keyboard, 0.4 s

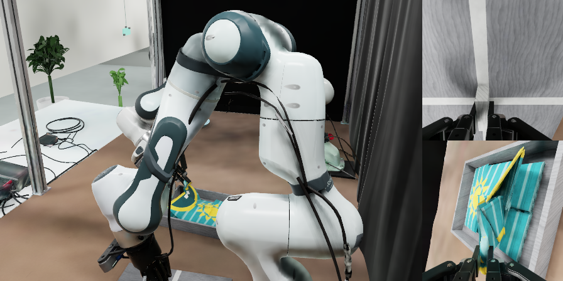R -92 676 1324, 69 62 -36, -66 75 3, 12. L -110 722 792, 37 92 -9, 23 0 97, 15. Camera 758, 0 36 93, 100 0 0

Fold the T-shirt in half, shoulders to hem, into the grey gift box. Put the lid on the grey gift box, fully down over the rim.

R> f2 z18 L> x15
